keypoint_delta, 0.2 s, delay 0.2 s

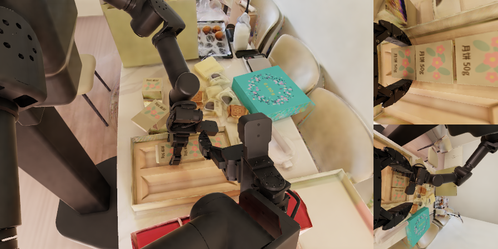R 88 486 340, -20 43 88, 98 0 22, 86. L -62 800 452, -25 97 -2, 13 2 -99, 86. Camera 838, 0 80 60, 100 0 0

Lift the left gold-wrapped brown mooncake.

R500500500504500501496500499 L500500500502500489498500511
